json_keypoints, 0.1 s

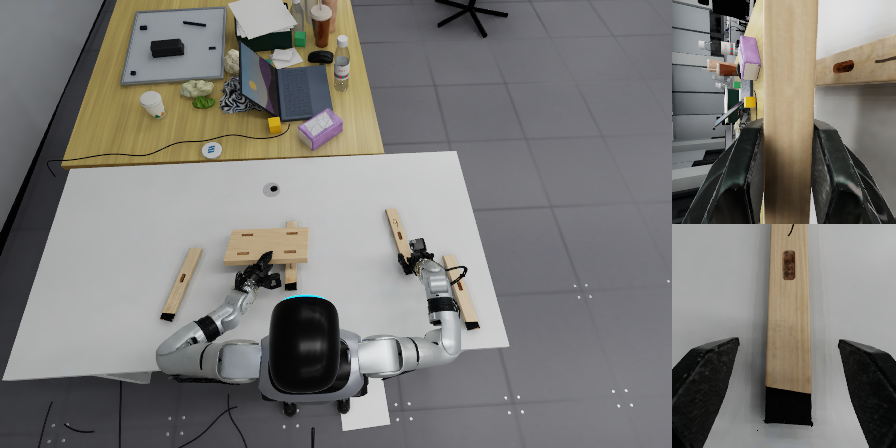R 326 -289 57, 68 12 -72, 16 -99 -1, 58. L 309 124 105, 84 -40 -36, -40 -1 -92, 20. Camera -103 -40 1097, 46 -2 -89, -4 -100 1
{"right": {"points": [244.2, -303.3, 143.8, 319.2, -250.3, 57.2, 332.0, -327.4, 56.4]}, "left": {"points": [208.3, 171.5, 149.1, 301.4, 123.6, 87.0, 317.5, 124.1, 123.6]}}

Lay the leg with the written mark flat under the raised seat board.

{"right": {"points": [258.5, -300.9, 124.9, 333.2, -247.9, 37.9, 346.1, -325.6, 37.3]}, "left": {"points": [213.2, 173.3, 156.1, 312.7, 126.2, 107.4, 320.0, 126.4, 126.0]}}
